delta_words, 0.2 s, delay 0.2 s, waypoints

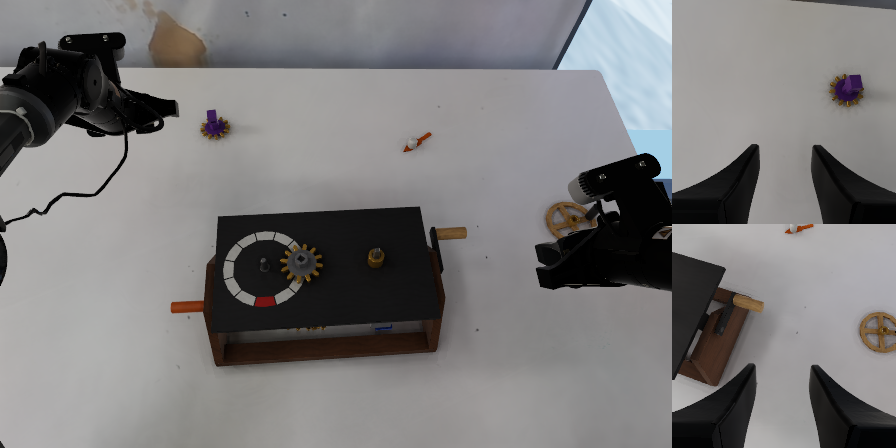R 270 479 266, -24 82 52, 93 3 37, 39. L -294 545 509, -7 85 52, 99 1 12, 39. Camera 683, 2 85 52, 100 -2 0

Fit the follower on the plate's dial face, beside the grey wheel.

R right 43 down 7 near 26 tipaway 7 cw 9 open 1 L right 62 down 47 away 76 tipaway 2 ccw 1 tipleft 1 open 1
